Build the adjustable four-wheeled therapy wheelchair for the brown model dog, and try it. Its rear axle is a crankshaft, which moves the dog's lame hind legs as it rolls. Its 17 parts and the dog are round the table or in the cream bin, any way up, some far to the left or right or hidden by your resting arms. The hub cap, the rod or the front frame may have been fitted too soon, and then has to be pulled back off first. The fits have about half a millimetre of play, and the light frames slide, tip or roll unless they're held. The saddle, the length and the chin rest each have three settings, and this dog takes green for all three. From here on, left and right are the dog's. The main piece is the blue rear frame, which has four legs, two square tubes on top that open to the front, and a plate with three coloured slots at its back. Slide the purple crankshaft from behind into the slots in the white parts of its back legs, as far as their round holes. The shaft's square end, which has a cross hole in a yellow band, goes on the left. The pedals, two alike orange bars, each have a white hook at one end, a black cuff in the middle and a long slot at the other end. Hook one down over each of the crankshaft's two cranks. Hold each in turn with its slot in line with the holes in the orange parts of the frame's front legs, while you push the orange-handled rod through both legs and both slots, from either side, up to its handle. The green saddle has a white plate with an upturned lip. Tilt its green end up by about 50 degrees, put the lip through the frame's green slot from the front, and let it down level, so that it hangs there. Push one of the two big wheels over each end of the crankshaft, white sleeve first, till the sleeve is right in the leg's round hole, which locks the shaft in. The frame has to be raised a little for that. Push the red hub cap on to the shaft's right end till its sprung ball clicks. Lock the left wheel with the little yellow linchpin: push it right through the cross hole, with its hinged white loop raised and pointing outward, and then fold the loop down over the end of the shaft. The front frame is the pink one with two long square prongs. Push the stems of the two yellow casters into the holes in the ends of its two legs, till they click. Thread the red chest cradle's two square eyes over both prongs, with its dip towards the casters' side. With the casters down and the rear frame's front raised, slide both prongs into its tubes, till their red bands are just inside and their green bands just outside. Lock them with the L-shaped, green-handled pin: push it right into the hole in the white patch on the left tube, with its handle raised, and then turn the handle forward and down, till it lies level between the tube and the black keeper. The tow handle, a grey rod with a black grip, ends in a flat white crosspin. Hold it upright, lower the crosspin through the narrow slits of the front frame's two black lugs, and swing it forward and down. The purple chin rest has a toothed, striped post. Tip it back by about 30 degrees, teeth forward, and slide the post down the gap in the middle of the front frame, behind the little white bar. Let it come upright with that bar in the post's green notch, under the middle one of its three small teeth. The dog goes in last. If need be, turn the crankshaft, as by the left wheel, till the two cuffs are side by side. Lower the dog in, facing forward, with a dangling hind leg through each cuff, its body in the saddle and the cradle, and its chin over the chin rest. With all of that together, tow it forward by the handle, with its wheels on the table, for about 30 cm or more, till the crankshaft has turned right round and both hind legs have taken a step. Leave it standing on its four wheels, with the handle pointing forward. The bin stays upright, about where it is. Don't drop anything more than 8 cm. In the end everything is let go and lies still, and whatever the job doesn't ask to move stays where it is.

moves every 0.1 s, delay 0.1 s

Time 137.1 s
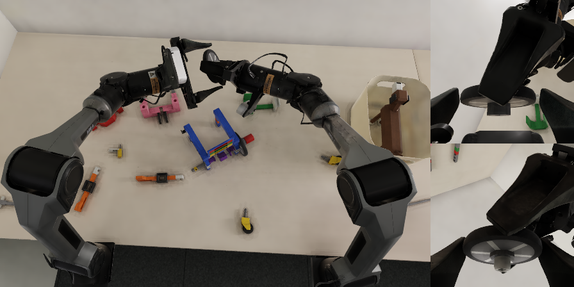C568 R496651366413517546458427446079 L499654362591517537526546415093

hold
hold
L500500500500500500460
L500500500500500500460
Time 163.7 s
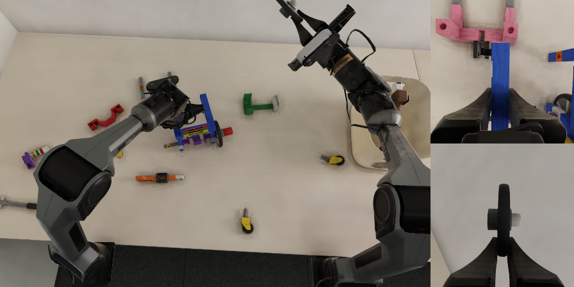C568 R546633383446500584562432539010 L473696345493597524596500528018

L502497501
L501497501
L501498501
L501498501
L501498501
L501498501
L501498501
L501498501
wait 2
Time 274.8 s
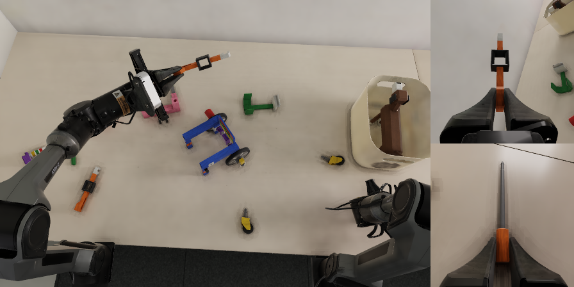C568 R623723288563576516524500403013 L478649355578516560533572439008

R500487499 L502530472480498497492
R500479500 L502541460472497497492
R498467507503497496490 L500549451468495497492
R497459514507494493490 L497552447466493497492
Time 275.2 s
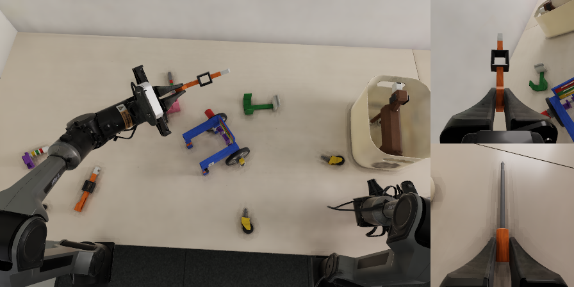C568 R622717287564576516524500403013 L479660344577530557537552423008

R492447522512489489490 L494554448467492498492
R488439526516486486490 L492555449468491500492
R479437526517482485490 L490555451469491502492
R473439523517480485490 L488556452470491503492
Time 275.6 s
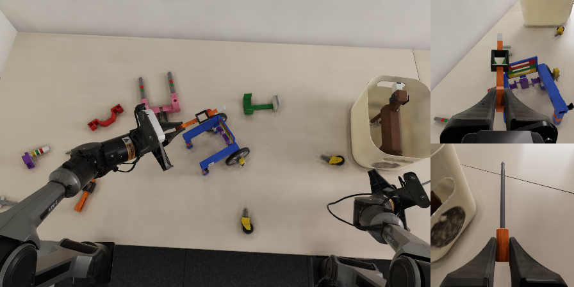C568 R618700297567563539540513409013 L477678327572549549545521413008

R460451524514477488490 L488553459474492504492
R451461526511474491490 L490550465478493506492
R443472524508472494490 L499538479484496505492
R438478522507470496490 L506530490489497504492
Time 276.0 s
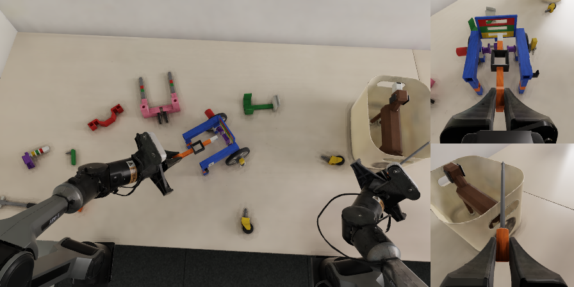C568 R602687307556550566567520428013 L474693315565565540551502414008

R435483517505470497490 L512518501494498502492
R433487514504470497490 L515509507497499501492
R431490507502471497490 L513503509
R430491503502471497490 L510500508
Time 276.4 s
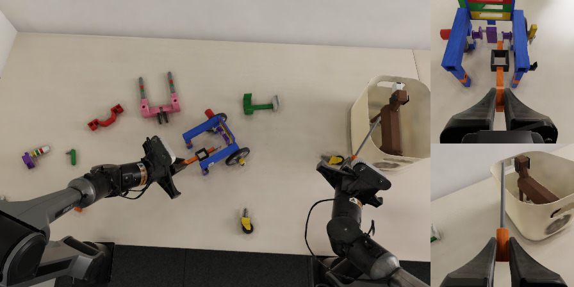C568 R578684313529547584589520458013 L478698316563568536553497415008

R430492495502471498490 L505500504
R430491491503471499490 L503499503
R431492484502471499490 L501499502
R432493479502471499490
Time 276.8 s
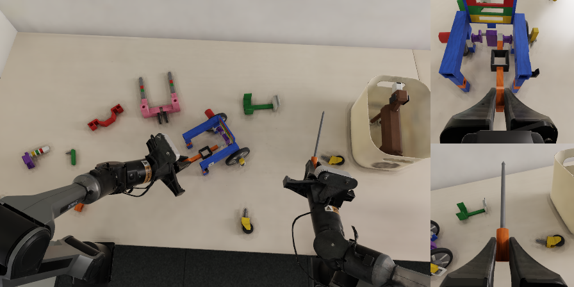C568 R554683310497546589598520493013 L479698317563568537553497415008

R434498472501472498490
R436502467500472497490
R441507462499474496490
R444511459498475496490
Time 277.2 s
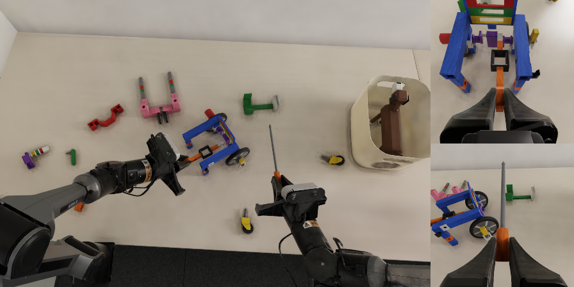C568 R532685299469549582595516526013 L480698317563568537553497415008

R451523458496479493490
R457533459494482491490
R467546463491486488490
R475554467489489486490
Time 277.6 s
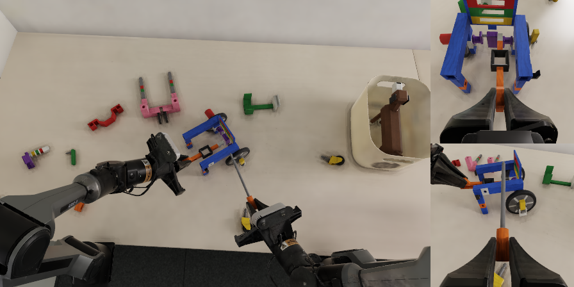C568 R520697286461559571589506545013 L480698317563568537553497415008

R485553474490493486490
R490550479491495487490
R488531494494497492490
R485516506496498497490
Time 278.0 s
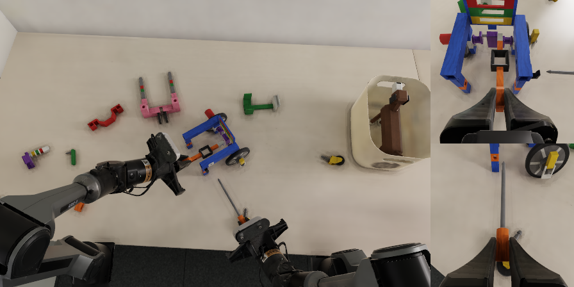C568 R518714278468572561587497550013 L480698317563568537553497415008

R484503511
R486499511
R490498506
R492498504
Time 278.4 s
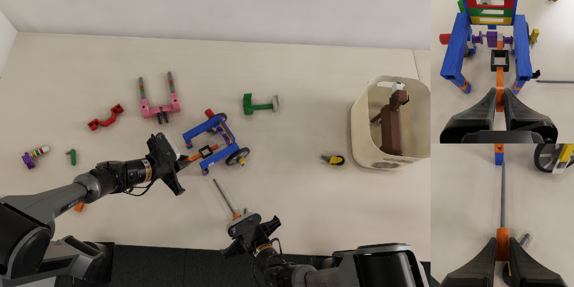C568 R515716281468574559587498550013 L480698317563568537552497415008

R494499502
R494499501
R494498501
R494498501
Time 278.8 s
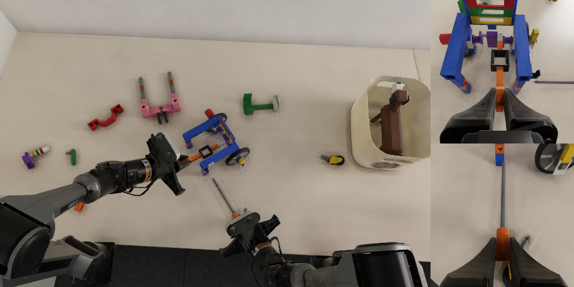C568 R515716281468574559586498550013 L480698317563568537552497415008

R495498501
R497499501
hold
hold
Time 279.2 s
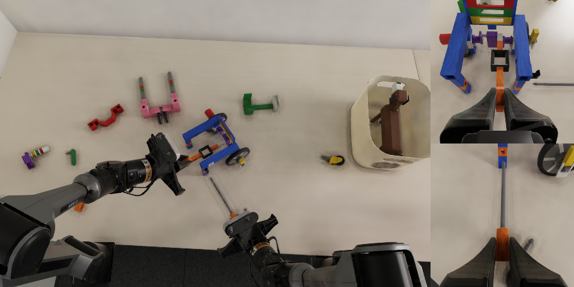C568 R514715282467573559586498551013 L480698317563568537552497415008

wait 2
R499500502
R497500505501500501490
R496500507
R495500507
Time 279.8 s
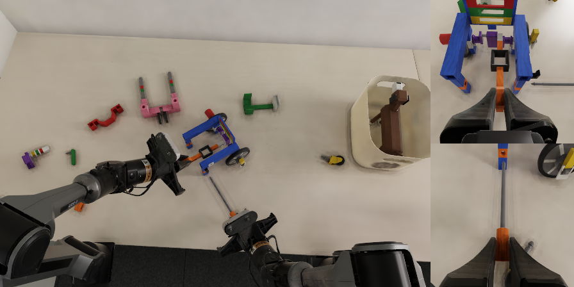C568 R513715283467573560586497551013 L480698317563568537552497415008

R496499506
R496499505500500501490
R497500504
R497501502
